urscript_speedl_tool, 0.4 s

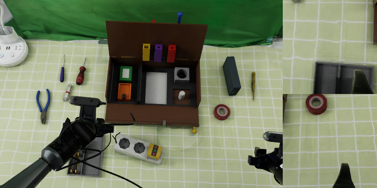R 354 852 213, 3 82 57, 100 1 -6, 47. L -152 902 310, -2 91 42, 100 4 -5, 33. Camera 1027, 0 91 42, 100 0 0

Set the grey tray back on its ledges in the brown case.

speedl(in_tool([0.000, 0.000, 0.000, 0.00, 0.00, 0.00]), a=5) # right
rq_move(131) # right
speedl(in_tool([-0.087, -0.041, -0.002, -0.03, 0.05, -0.02]), a=5) # left
rq_move(173) # left
